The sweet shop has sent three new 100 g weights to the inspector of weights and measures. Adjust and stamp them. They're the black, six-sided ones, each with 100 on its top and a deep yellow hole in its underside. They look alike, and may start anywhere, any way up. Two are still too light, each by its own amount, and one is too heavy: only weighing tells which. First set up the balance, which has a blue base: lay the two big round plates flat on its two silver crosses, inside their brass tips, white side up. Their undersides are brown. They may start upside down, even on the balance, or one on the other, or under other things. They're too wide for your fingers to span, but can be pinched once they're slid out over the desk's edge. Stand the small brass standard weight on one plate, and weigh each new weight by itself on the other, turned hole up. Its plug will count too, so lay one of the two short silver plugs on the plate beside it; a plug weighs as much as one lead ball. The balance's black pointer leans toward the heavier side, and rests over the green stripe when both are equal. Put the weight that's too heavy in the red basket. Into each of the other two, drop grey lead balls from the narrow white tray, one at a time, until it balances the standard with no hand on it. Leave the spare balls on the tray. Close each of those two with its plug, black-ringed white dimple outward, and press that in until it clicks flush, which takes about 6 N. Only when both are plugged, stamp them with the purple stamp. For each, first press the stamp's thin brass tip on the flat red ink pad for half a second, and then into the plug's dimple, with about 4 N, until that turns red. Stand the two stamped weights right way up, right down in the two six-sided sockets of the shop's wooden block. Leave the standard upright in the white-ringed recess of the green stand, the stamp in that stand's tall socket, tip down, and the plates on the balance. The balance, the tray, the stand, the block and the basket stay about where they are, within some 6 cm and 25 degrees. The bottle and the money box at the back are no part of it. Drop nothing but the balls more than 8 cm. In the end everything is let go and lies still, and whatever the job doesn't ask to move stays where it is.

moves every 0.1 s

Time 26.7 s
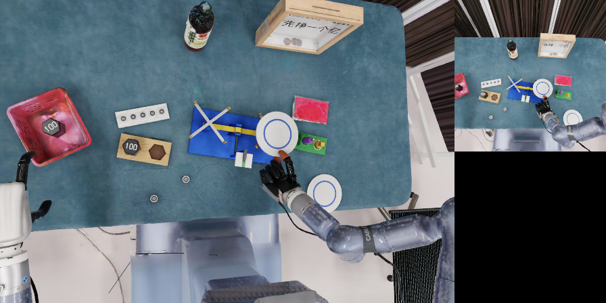C575 R588694262505499600498600501006e634602228 L449671242538579549487452587104e446600163

R497506503499500499499
R498503502
R498501501
hold
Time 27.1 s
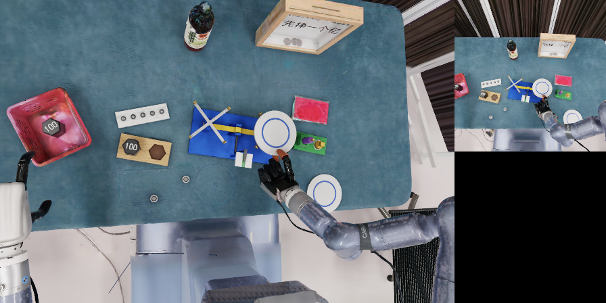C575 R588695263505500600499600500006e633603228 L449671242538579549487452587104e446600163

hold
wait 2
R501504500
R501508501501500500499
R502511500
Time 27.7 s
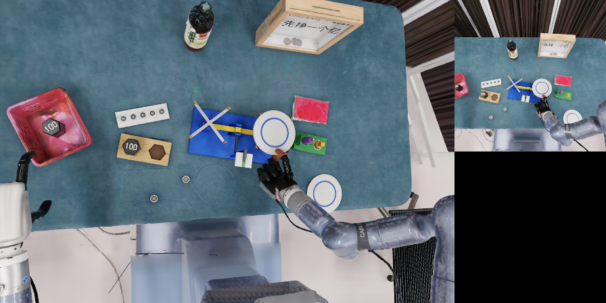C575 R587697263505499600499600501006e633604228 L449671242538579549487452587104e446600163

R501511499
R501510499
R501506500
R501506499
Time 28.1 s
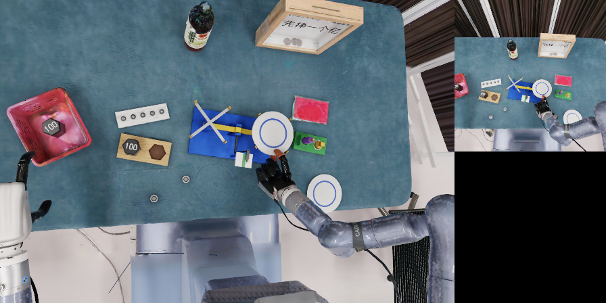C575 R588700263505499600499600501005e633608228 L449671242538579549487452587104e446600163

R500507500
R500507499
R501504499500500500514
R501502499500500500507
